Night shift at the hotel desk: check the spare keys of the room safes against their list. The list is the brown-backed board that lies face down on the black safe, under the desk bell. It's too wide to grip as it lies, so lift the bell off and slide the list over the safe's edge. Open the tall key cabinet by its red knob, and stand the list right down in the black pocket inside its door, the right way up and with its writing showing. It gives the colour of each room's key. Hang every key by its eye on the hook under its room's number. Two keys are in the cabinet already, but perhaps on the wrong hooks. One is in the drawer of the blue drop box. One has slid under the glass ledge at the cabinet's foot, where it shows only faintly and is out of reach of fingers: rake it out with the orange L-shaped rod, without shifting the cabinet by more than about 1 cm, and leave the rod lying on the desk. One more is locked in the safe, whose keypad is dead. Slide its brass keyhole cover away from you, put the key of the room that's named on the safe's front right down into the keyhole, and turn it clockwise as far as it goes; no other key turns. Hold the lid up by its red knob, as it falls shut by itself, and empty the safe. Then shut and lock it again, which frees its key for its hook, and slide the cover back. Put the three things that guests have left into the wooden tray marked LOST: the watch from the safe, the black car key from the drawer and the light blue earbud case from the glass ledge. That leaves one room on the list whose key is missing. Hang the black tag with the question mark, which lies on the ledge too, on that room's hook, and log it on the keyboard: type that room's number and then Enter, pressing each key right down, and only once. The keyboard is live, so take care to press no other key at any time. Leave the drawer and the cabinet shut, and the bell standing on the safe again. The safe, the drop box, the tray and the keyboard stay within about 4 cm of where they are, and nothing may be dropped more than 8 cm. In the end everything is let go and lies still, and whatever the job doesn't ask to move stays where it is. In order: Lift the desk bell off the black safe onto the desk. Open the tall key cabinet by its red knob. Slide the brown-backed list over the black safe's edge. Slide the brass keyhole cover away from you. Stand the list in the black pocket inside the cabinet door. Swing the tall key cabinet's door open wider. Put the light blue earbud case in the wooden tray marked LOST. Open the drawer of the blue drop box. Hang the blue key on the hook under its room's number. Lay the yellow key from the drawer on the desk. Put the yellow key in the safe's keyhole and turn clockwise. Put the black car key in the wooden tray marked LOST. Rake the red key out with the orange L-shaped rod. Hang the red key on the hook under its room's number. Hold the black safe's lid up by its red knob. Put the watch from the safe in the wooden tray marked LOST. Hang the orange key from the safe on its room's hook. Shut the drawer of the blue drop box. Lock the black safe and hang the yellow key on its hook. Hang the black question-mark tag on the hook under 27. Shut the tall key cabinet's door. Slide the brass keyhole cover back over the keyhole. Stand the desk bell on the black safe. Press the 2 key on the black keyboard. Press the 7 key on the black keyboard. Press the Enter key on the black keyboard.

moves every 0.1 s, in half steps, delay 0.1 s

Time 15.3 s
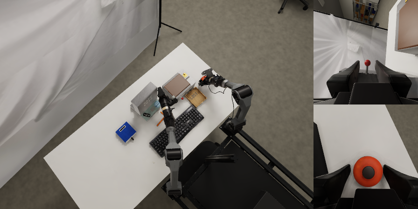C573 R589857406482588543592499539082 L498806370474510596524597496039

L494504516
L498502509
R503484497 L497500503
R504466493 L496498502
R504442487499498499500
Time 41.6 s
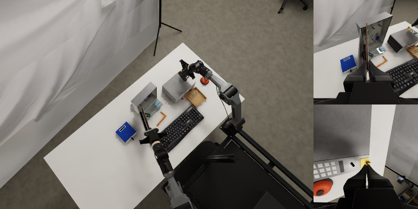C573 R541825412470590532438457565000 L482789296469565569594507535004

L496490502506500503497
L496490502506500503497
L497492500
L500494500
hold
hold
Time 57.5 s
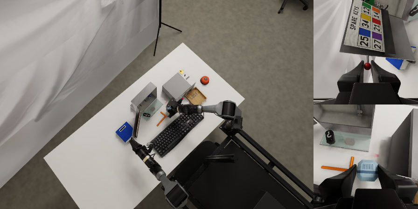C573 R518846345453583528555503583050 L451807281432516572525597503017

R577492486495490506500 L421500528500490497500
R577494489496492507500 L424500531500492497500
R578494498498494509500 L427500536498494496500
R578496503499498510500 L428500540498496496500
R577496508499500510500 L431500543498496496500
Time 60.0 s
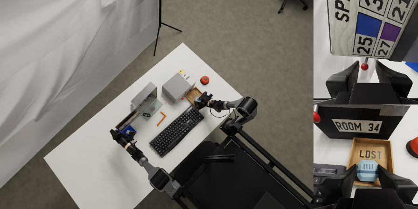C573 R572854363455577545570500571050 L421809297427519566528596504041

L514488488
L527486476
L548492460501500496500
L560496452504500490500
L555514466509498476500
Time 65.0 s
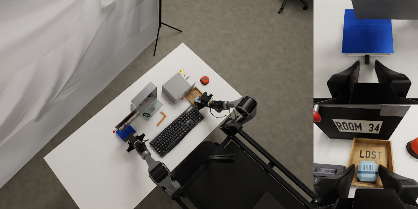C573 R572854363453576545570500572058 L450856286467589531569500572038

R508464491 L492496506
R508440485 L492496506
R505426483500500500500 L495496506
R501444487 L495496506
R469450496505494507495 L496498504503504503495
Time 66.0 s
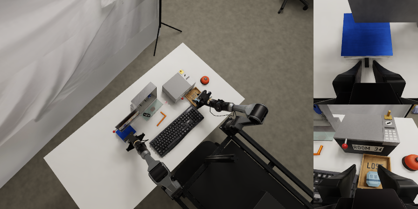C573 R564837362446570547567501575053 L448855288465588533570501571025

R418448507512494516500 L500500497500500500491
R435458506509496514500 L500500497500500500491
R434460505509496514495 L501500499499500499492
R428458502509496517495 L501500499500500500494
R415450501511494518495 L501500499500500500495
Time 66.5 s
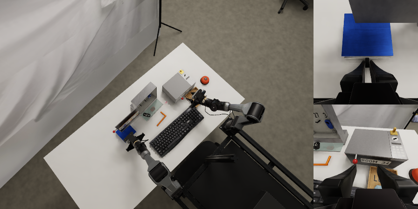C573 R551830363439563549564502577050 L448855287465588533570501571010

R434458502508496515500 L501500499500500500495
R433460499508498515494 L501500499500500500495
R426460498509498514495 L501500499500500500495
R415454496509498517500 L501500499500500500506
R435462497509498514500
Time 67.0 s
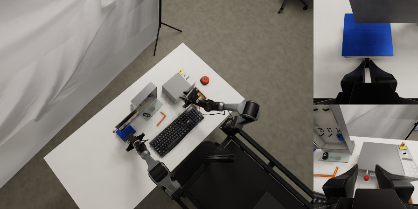C573 R537824363433554551562503579042 L448855287465588533570501571010

R433466496509500514500
R423470492509500514500
R410466492508502515500
R430470493508502512500
R432478492506502511495
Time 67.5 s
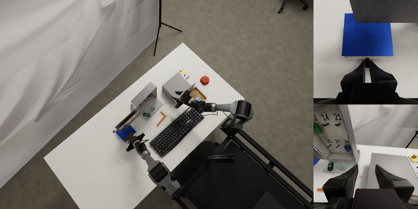C573 R522820362429545553561503579042 L448855287465588533570501571010

R423486490509504511495
R412488487509506514500
R433488490508504510500
R437498489506506508500
R431510486507510507500
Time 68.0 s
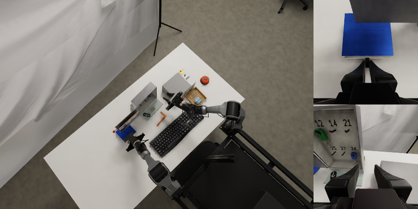C573 R508820360428539557563503578037 L448855287465588534570500571010

R420518484509512508500
R440512483507508507500
R451514485506508505500
R455516487506508505500
R456516489504508504500
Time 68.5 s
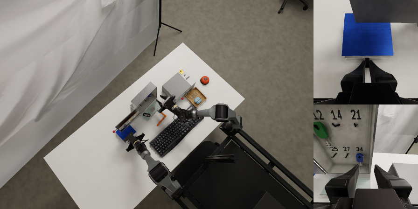C573 R496826358430534563568501574037 L448855287465588534570500571010

R463516488506506503500
R468510487503506503500
R476502491503504503500
R479496497
R480494501
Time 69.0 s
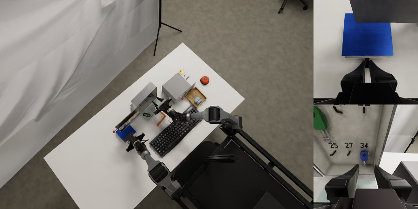C573 R490831356433532567571498571037 L448855287465588534570500571010

R480494507
R481494509
R482494511
R483494509
R486494503
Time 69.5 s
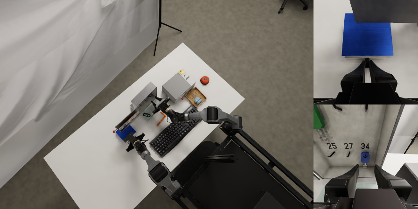C573 R487832358434531568571498570037 L448855287465588534570500571010

R490492499
R491492498
R493492496
R493492496
R493492496
R493492496
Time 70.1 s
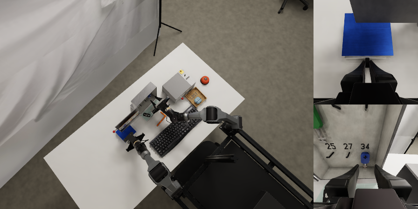C573 R486832359433531568571498570037 L448855287465588534570500571010

R496494499
R497494500
hold
hold
hold
R493498507 L509502490497500497490
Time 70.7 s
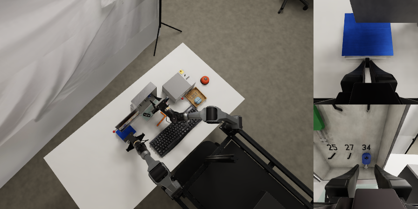C573 R486832358433531567571499571037 L448855287465588534570500571010

R485500513 L520502481494500495490
R478502521 L532502467490500491491
R476510524501502499500 L543504458485500487491
R476514524 L550504451484500485491
R476514524 L557508443481500483491
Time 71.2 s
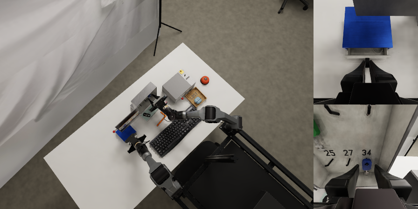C573 R482831362433530568571500570037 L452854283468589531570500572010

R480512519 L562512440479500481491
R482512516 L565514437478500480491
R489510509 L562516438478502480491
R493510505 L561516439478502480491
R496510502 L549516450481502483491
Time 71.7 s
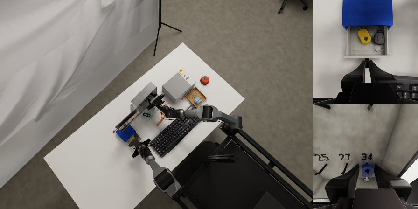C573 R478832366433530568571499570037 L462854274475594523569500572010

R496510502 L538514461484502485491
R496508502 L528514472488502489491
R497508503 L523512478490502491491
R497510503499500499492 L520512481491502492491
R497508503499500499492 L516510482491502492491
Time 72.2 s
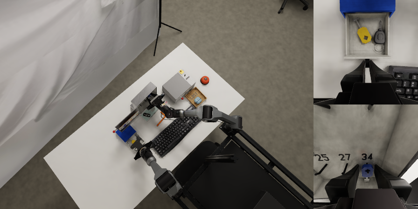C573 R478832365433530568571499570035 L466854270480596519570500572010

R499508504500500500491 L516510482493502493491
R502508507500502500494 L515510484493502493491
R502508507 L513508485494502495521
R502508507 L511508488494502495521
R502508507 L507506493497500497515
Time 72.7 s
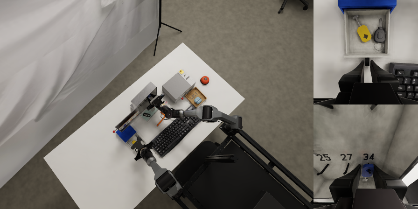C573 R477832365433530568571499570028 L468855268483597516570501571021

R502508507499502499506 L496498507
R502508507 L492496512504498504500
R502508507 L492496512
R502508507 L493496510
R502508507 L493496507
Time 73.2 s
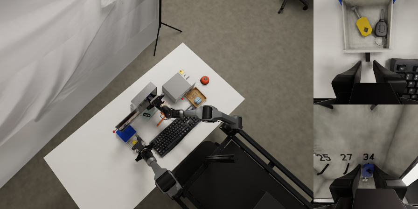C573 R477832365433530568571499570028 L469856267485598514570501571029

R502508507 L495498506
R502508507 L496498504
R500508506
R502508507 L499484501
R502508507 L500468500
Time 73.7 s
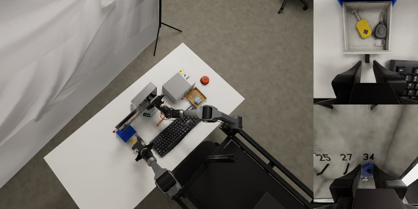C573 R477832365434531568571499570028 L469856267483597515570501571029

R502508507500500500490 L501444499
R500508506 L504428496
R502508507 L489436512501500501508
R502508507 L479452527504500504508
R502508507 L480472525504500504500
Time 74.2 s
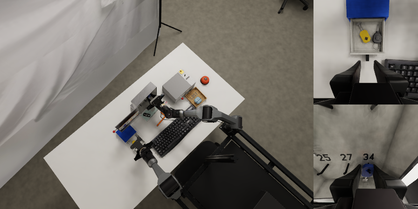C573 R477832365434531568571499570027 L466845269481597517570501572034

R502508507 L480484525504502504507
R502508507 L481494524503502503507
R502508507 L481498524503502503500
R502508507 L483498522504500504500
R502508507 L483496519
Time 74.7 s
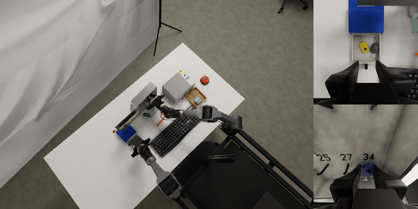C573 R477832365434531568571499570027 L462842275478595521570500572042

R502508507 L484496518504500504500
R502508507 L485496516
R502508507 L487498515503500503500
R502508507 L487498515
R502508507 L488498513503500503500
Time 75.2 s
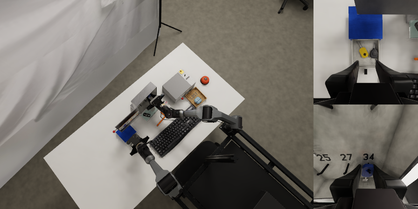C573 R477832365434531568571499570027 L459841278476594523570500572042

R502508507 L492498509
R502508507 L496500504
R502508507 L497500503
R502508507
R502508507
R502508507
R502508507
R502508507
R502508507
R500508506
R502508507
R502508507
R502508507
R502508507
R502508507
R502508507
R502508507
R500504506
R499498504
R497494503
R497492503
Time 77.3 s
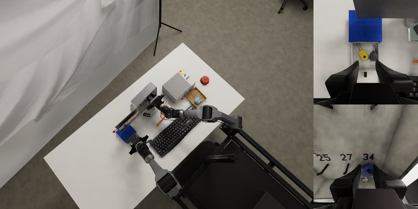C573 R477832365434531568572499570027 L458841280475594524570500572042

R497492503
R497490503
R501490499
R505490494
R511490491
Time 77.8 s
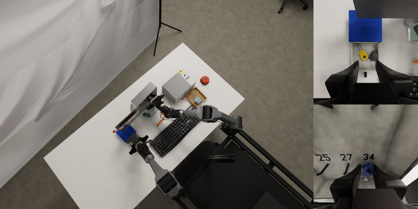C573 R477832365434531568572499570027 L458841280475594524570500572042

R515488487
R520488481
R522488476
R524486473
R526488472
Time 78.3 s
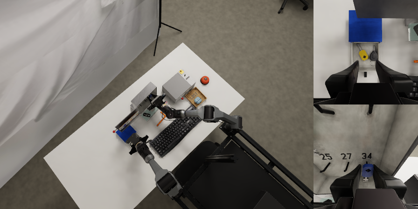C573 R480830363434532568571500570027 L458841280475594524570500572042

R531486469
R534482466
R506480449503494500490
R478480434503488500490
R472484439501488499490
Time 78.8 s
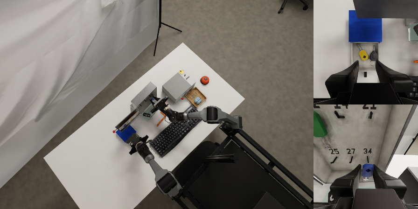C573 R483829357433532567570499571027 L458841280475594524570500572042

R462486435500486500490
R457494431499484499490
R459500433498484496490
R469502445498486496490
R471502455498488496490
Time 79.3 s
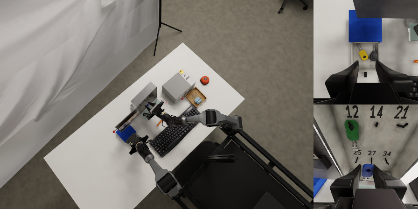C573 R475826345427532560563499578027 L458841280475594524570500572042

R471502460499490499490
R473502467499490499490
R477504471499492499490
R484506482
R490508493
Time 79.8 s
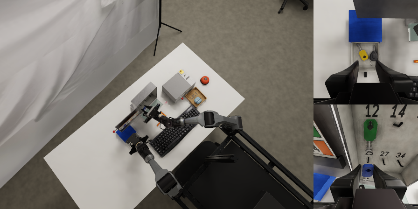C573 R469827340423533555558499581027 L458841280475594524570500572042

R492508500
R493506505
R495506509
R496506510
R499504504
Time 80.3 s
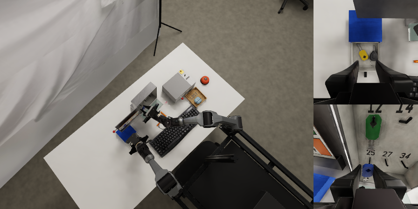C573 R468828341423534554557499582027 L458841280475594524570500572042

hold
R500500497
R500498494
R500498494
R500498494
R500498494
R500500497
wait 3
R497500500
R494502503
R494504503
R495506506
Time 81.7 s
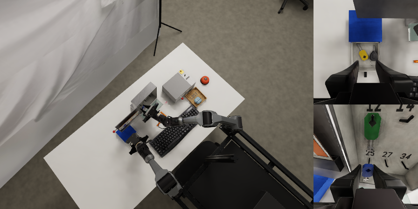C573 R467828342423534554557499582026 L458841280475594524570500572042

R497508506
R497506506
R499504507
R499504507
R499504507
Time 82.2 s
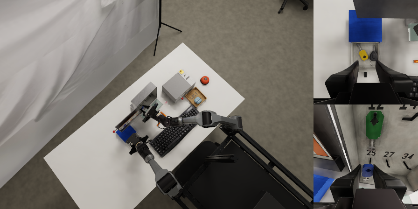C573 R466829341423534554557499582026 L458841280475594524570500572042

R499504507
R498504509
R496502510
R496502510
R495502509
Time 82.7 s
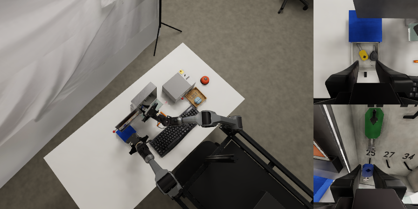C573 R466830342423534554557499582026 L458841280475594524570500572042

R493502507
R492502509
R492504509
R492504509
R492504509
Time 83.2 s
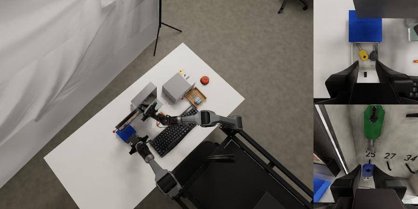C573 R464830344423534554557499582026 L458841280475594524570500572042

R489502509
R493502507
R496500504
hold
hold
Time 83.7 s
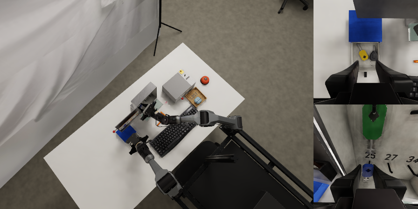C573 R463831345423534554557499582026 L458841280475594524570500572042

hold
R497500503 L497502500500494500500
R495502509 L494502500499488499500
R495502509 L489504503499476499500
R495502509 L486506503498466496500
R496502504 L484510499497458494500
R497502503 L484512497495454493500
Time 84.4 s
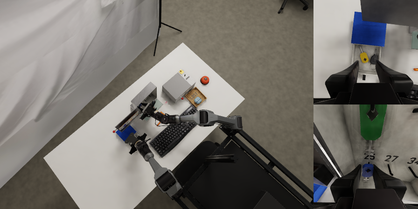C573 R462831346423534554557499582026 L456841281472593521559499581042

L486510495495454493500
R499500501 L487510494497456494500
R499500501500500500514 L490508493496464496500
R499500501500500500510 L493506493496474496500
R500500500500500500505 L498504493496486496500
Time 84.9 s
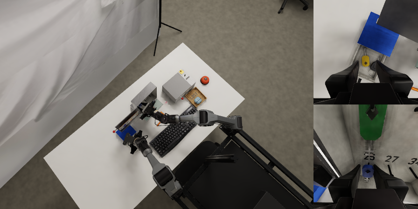C573 R462831347423534554557499582033 L452843282469594512533499594042

L502502491496492499500
L502502491
L502502491
R512500487 L504504490
R524498476 L504502493
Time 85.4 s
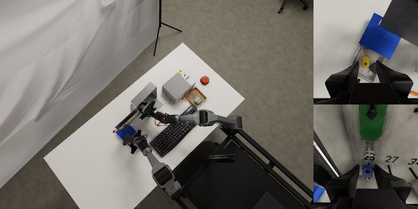C573 R462831347423534554557499582036 L452843282468594511529499596042

R535494467 L503502494
R536484463 L501502496
R532480464
R527480473
R523482480
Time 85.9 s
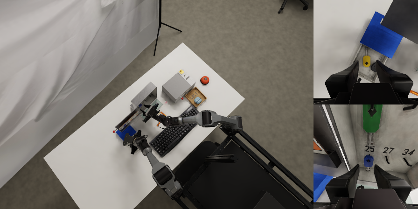C573 R468832341423536553557500582036 L452843281469595509528500596042

R521484486
R518484489
R518484489
R516482488
R518482486
